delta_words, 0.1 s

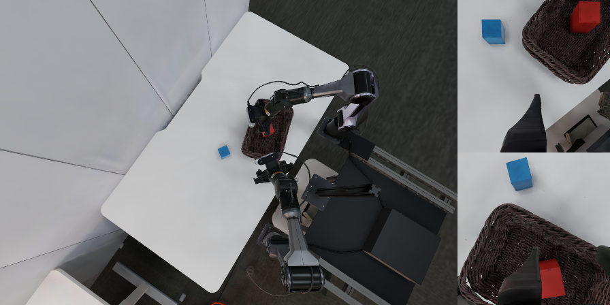R 128 976 330, -32 94 -11, -18 5 98, 78. L 173 933 119, -8 91 41, 92 -10 39, 77. Camera 1129, 0 98 19, 100 0 0

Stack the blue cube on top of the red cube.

R left 35 down 1 near 26 tipaway 1 ccw 3 tipright 1 open 1 L left 4 down 6 near 24 tipaway 2 open 1
